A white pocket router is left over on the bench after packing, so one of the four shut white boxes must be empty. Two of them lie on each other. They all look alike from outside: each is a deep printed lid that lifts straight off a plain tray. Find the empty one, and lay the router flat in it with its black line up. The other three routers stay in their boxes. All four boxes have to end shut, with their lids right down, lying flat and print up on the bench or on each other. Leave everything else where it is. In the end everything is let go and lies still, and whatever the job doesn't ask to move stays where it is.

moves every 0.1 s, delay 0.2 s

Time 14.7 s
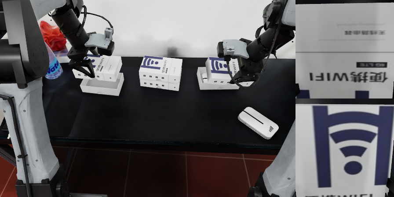C551 R565616374463590526503474596086 L455612378527596500484504401086

R491514512
R493511511
R495508508
R497509506
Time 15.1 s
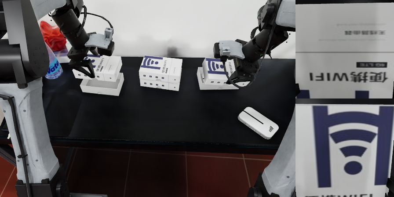C551 R562618376463590524502475597086 L455612378527596500484504401086

R498509505
R498509506
R498509506
R498508505
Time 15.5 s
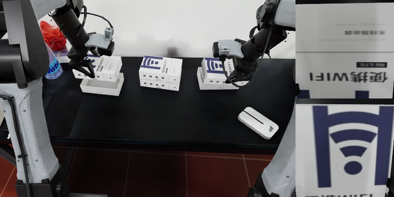C551 R562618376463590524503476597086 L455612378527596500484504401086

R498504503
R500500503
R501499503
R501499502
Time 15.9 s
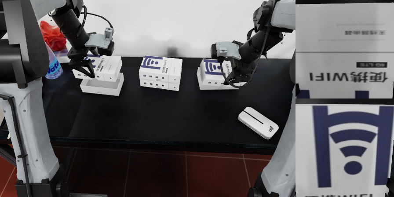C551 R561621377462590522503477597086 L455612378527596500484504401086

hold
hold
hold
R498501501
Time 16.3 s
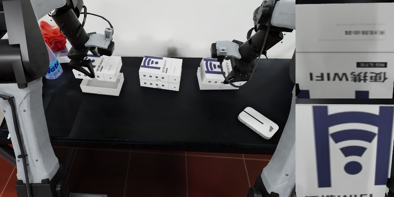C551 R562620377462590523503476597086 L455612378527596500484504401086

R496502503499500499490
R495502505
R494502506
R495502505498500499490
R494502504
R494502503497500499490
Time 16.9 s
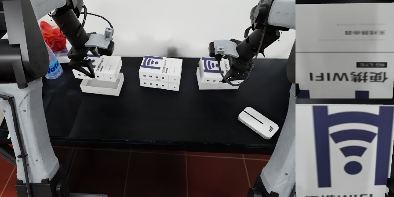C551 R560620380463590523503476597086 L455612378527596500484504401086

R494503502497500499490
R495503501496500498490
R495503501496500498490
R495503500495500498490
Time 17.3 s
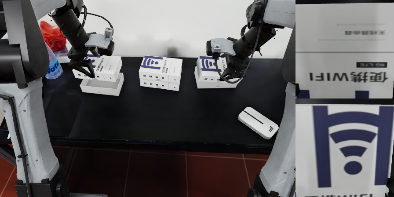C551 R559621381464591522502478597086 L455612378527596500484504401086

R495503500495500497490
R496503500494500497490
R496504499494500497490
R496504499493500497490
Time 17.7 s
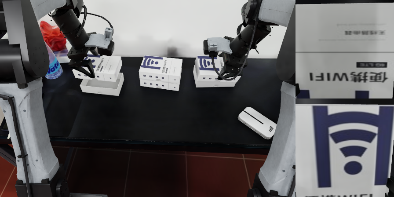C551 R557621383467593518501481598086 L455612378527596500484504401086

R497505497493500496490
R497505498492500496490
R498505497492500496490
R498505497491500497490
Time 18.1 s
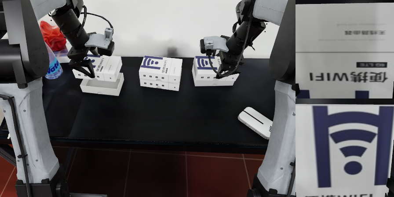C551 R557622384470594514501485599086 L455612378527596500484504401086

R499506496491501497490
R499506495492501498490
R499506494493500498490
R499506494494500498490
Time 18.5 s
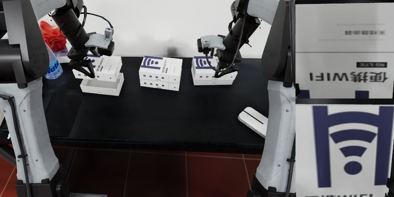C551 R556623386472595509501491600086 L455612378527596500484504401086

R499507495495500499490
R499506495496500499490
R500504494496500499490
R500503494497500499490
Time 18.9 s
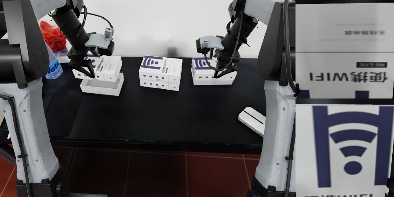C551 R556624386473596507501493600086 L455612378527596500484504401086

R500502494497499499490
R500502494497499499490
R500502495
R500502495
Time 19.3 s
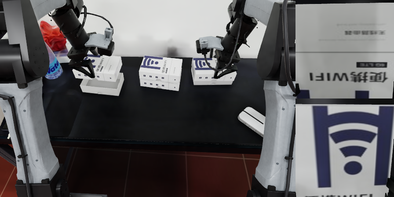C551 R556624386473596506501494600086 L455612378527596500484504401086

R500502495
R500502496
R500501497
R500501498
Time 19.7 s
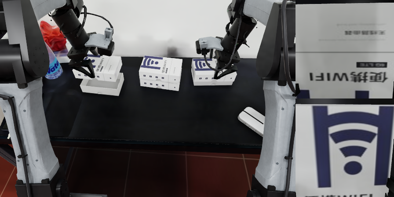C551 R556625385474596505501495600086 L455612378527596500484504401086

hold
hold
hold
R500501500500500501514 L496499495500499500490
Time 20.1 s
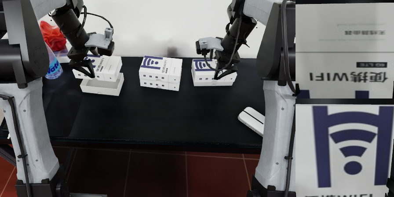C551 R556625385474596504501496600086 L455612378527596500484504401086

R500501500500500501513 L493499491500498500490
R500486498500500501510 L488498484500497500490
R500471498 L483492481502496500490
R500463499 L483485484505496501490
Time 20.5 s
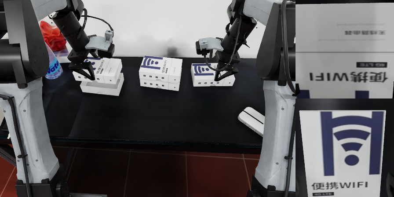C551 R556625384473596503501498600097 L454616375527596495485500401086

R504470493503504502500 L481481483507496501490
R508483483502508503500 L480483481506497501490
R514489471503514506500 L478486478505497501490
R520483473508520508500 L477487478505497501490
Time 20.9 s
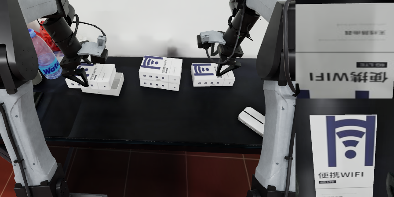C551 R556620380473596500501501600097 L449614368527596497491500400086

R519479486511519507500 L483488484505499501490
R519479490514520507500 L483488483505499501490
R518484488513520508500 L482489482505499501490
R513487486511517508500 L485490483504499501490
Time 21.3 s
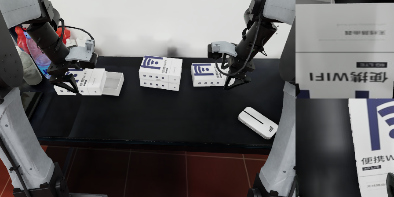C551 R562619369469595505519501598097 L443613362527596499496500400086

R517484487512519508500 L484489482504499501490
R519484486513521508500 L483489481504499501490
R515486487511518507500 L485491482504499501490
R517485486511519507500 L484490481504499501490
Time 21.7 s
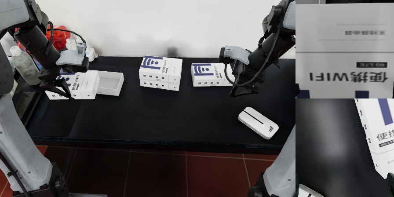C551 R567620359464592513536501593097 L438612356527596500499500400086

R518486484512520507500 L484490479504499501490
R514488485510517507500 L486491481503500501490
R518487483510518507500 L491492488503501502490
R519487483511519507500 L497493494503503501490
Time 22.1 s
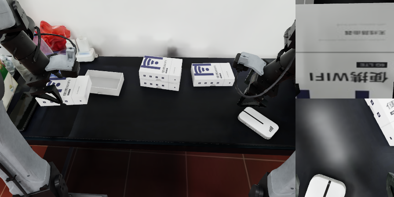C551 R572619349462590522553501585097 L432611351527596503504501400086

R514489484510516506500 L500494495502503501490
R516488483510517506500 L500494495502502501490
R515488487510515505500 L500494495
R513490485509515506500 L500494495
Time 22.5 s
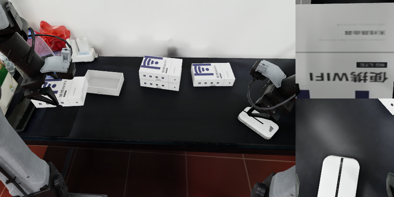C551 R578619341462587532566502575097 L432611350527596503503502400086

R512490490509512504500 L499494497
R506495498508507502500 L499496498
R503500504508504501500 L499499498
R502503507507502500500 L499500498
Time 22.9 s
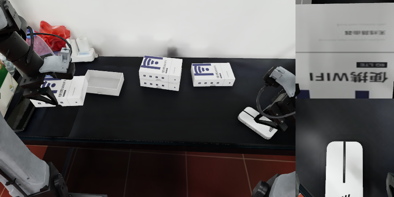C551 R581619335462584538575504566097 L432609350527596505502505400086

R503501507507502500500 L499501498
R504501508507503500500
R503503507506502500500
R503505506505502500500
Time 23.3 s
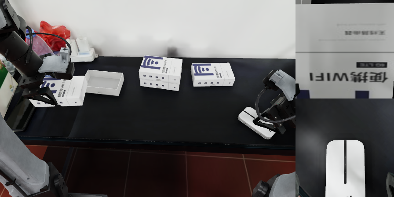C551 R581621335462584540575502566097 L432609349527596505502504400086

R503505506505502500500
R503503506505502500500
R503501506505502500500
R503498506505503500500
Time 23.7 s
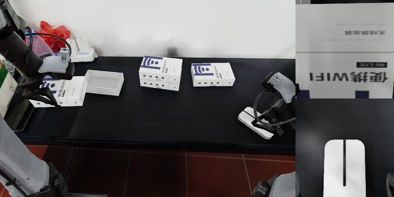C551 R581623335462584540575502566097 L432609349527596505502504400086

R503498506505502501500
R502497505504502501500
R503497505504502501500
R502497504504502501500
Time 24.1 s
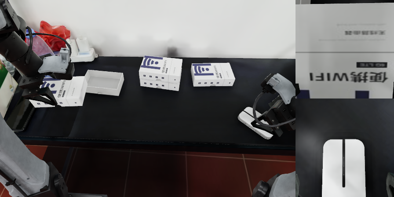C551 R581624335463583541575501566097 L432609349527596505502504400086

R502497503503502500500
R500498502
R500497502
R500497501
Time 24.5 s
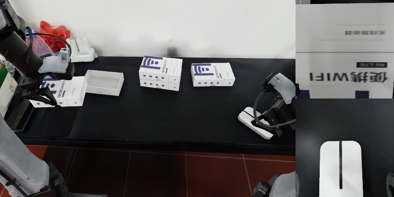C551 R581624336463582544576501564097 L432609349527596504502504400086

R500497500
R500498500
hold
hold
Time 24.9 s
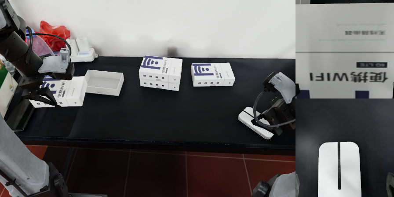C551 R582623336463582545577499564097 L432610349527596504502504400086

hold
R498507496500499500492
R496513493500499500492
R496513493500499500488
R500512498501499499492
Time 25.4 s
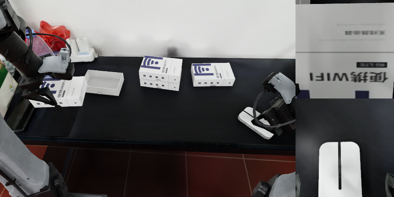C551 R580626334462582543577501564089 L432610349527596504502504400086

R504510503502499498495
R504511504
R503511503
R502513502
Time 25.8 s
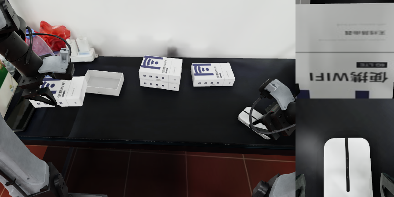C551 R580628334463582545577500564083 L432610349527596504502504400086

R502513501
R501514501
R501513501
R501510501
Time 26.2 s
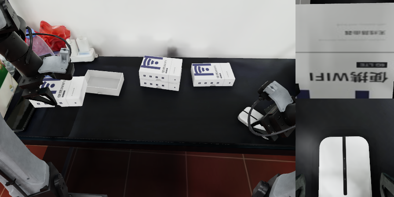C551 R580630335463581545577499564083 L432610349527596504502504400086

R501508501
R501506500
R500506499
R500506499
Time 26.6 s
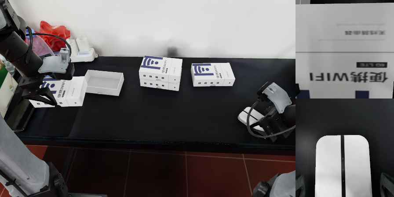C551 R581631335464581545577498564083 L432610349527596504502504400086

R500506499
R500505499
R500502499
hold
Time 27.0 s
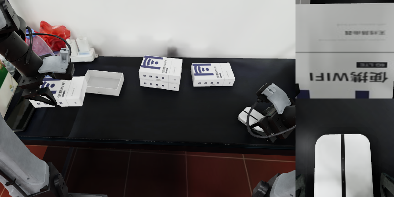C551 R581633335463582544576500564083 L432610349527596504502504400086

hold
hold
R500500500500500500492
R500500500500500500492
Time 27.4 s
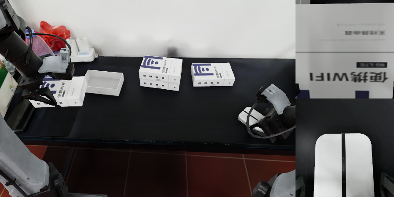C551 R581633335463582544576499565083 L432610349527596504502504400086

R501500500500500500483
R501500500500500500483
R500500500500500500483
R500500500500500501491
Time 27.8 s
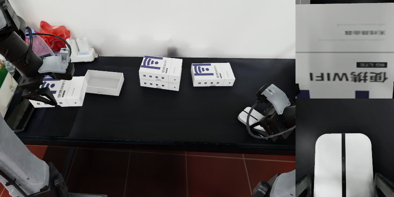C551 R581633335463582544576499565063 L432610349527596504502504400086

R499500500500500501492
R500500500500500501492
hold
hold
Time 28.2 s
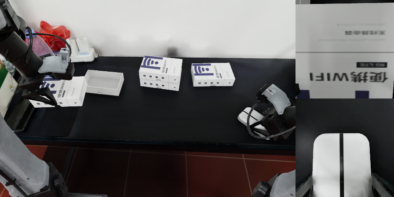C551 R581633335463581545576499565063 L432610349527596504502504400086

R500484500
R500468500
R500449501
R502434503
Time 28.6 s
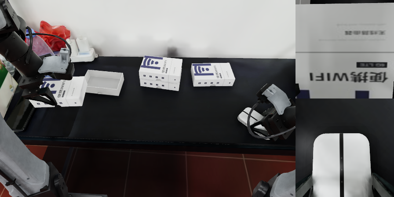C551 R580632334461581543576502565063 L432610349527596504502504400086

R493441503502498498490
R482455500500497500490
R467470500498495501490
R459475504498494501490
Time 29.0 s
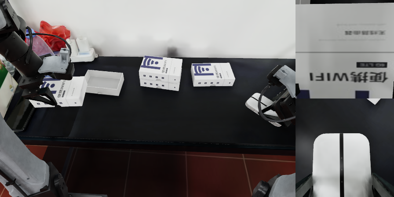C551 R581615336463581545575498566063 L432610349527596504502504400086

R461474508500495499490
R464477511501497498490
R464481513502497497490
R464484514503498497490
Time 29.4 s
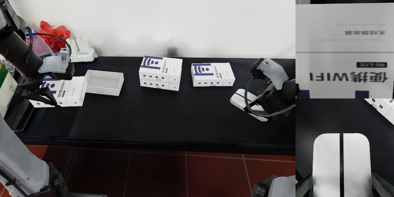C551 R566611337456581538568502573062 L432610349527596504502504400086

R464485516504498497490
R464487517505498497490
R465488517505499498490
R464489518505499498490
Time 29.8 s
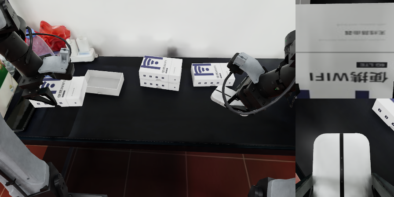C551 R552609339453582532562504579062 L432610349527596504502504400086

R463489519506499498490
R464489520506499498490
R463489522506498498490
R462489524506499498490
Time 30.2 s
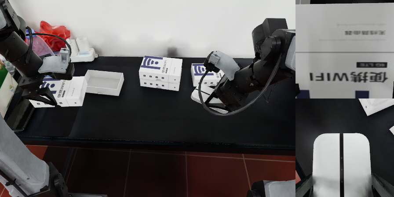C551 R538609341451582529556504583062 L432610349527596504502504400086

R462487526507498499490
R460486527508498500490
R460486528508498500490
R459486528509498500490
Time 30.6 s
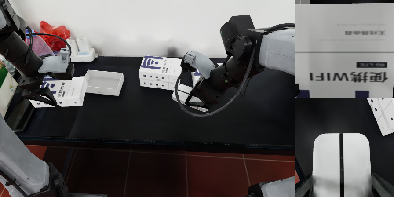C551 R526610343450583524550505587062 L432610349527596504502504400086

R458485528509498500490
R457485528509498501490
R457485529509498501490
R456485529509497501490
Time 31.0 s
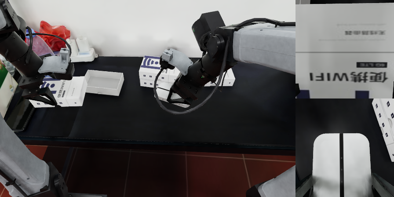C551 R513611347450584521544504590062 L432610349527596504502504400086

R455485529508497502490
R455485529508497502490
R455485529508497502490
R454485528508497502490
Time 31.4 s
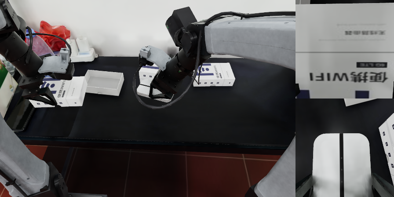C551 R499611352449584518537504593062 L432610349527596504502504400086

R455485527508496502490
R456487527507496502490
R457488528506496502490
R458488527506496502490
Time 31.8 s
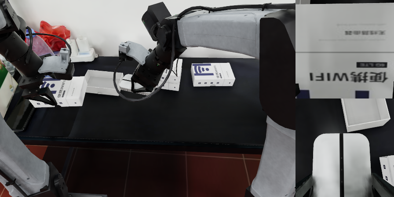C551 R486611359447583516531502595062 L432610349527596504502504400086

R458489528506495501490
R458489527505494501490
R459489528505494501490
R461491526505494501490
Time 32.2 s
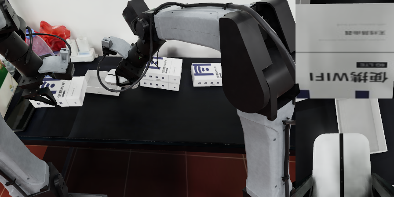C551 R474612367446583514526501597062 L432610349527596504502504400086

R464491521504494501490
R467491517504494501490
R471491513503494501490
R480490506503495501490
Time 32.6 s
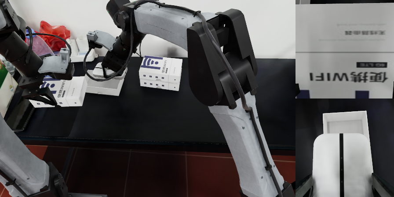C551 R463612376445583512521499598062 L432610349527596504502504400086

R488496501502497501490
R493500497502498501490
R492501499503498502490
R491500500504498503490
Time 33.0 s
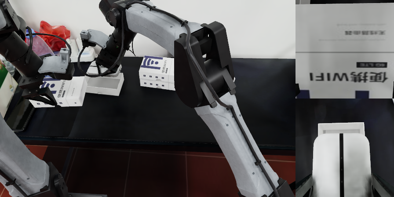C551 R460614377446584510518500598062 L432610349527596504502504400086

R489496502505499504490
R488493504506499505490
R487490505507499505490
R487489505507499506490
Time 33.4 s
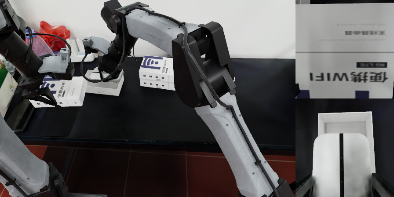C551 R461620376448585508518502598062 L432610349527596504502504400086

R487486505507499506490
R488483504507499505490
R487478505507499506490
R487477505507499506490
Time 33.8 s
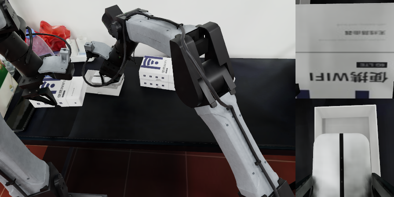C551 R461623376448585508518502598062 L432610349527596504502504400086

R488477504507499505490
R488477504506499505490
R490479503506499505490
R492479503505499504490
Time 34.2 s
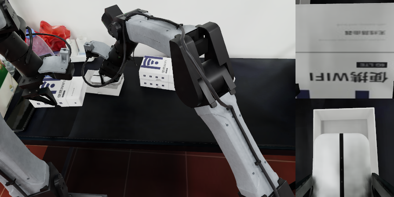C551 R460622377447584509518501598062 L432610349527596504502504400086

R495481504504500503490
R498486503502500502490
R499492502
R500497501
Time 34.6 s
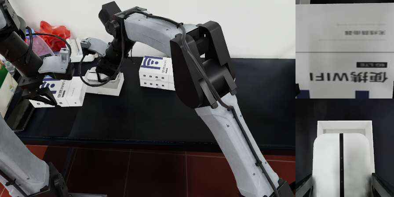C551 R458618377444582512517498599062 L432610349527596504502504400086

hold
hold
hold
hold
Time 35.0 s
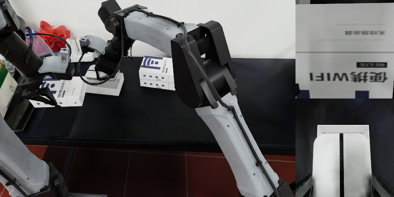C551 R458617377444582512517497599062 L432610349527596504502504400086

R502502500
R501502500
hold
hold
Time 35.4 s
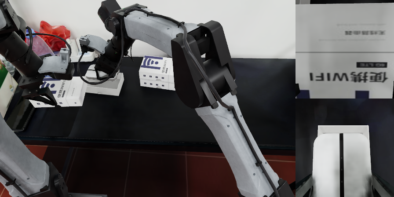C551 R458617377444582512517497599062 L432610349527596504502504400086

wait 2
R496509501
R491514502
R491516502
R492522502
R494532499
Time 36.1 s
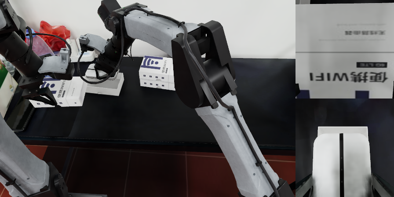C551 R457615378443581513517496599062 L432610349527596504502504400086

R496537499498500498490
R498538497497500497490
R498539496496500497490
R498536497497500497490
